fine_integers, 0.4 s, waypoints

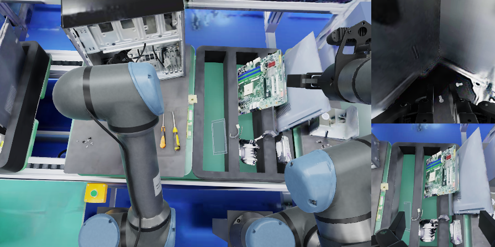R 370 -289 443, 48 2 -87, 3 -100 -1, 88. L 641 317 24, 53 61 -58, 75 -66 0, 20. Camera 63 3 994, 33 0 -94, 2 -100 1
36969,-28891,44300,-30273,-354,-7837,8759,64099,31677,2423,-22794,-10290,-11678,2031

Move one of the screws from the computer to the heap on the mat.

36970,-28892,44304,-30273,-355,-7838,8760,64138,31664,2283,-22791,-10295,-11691,1837
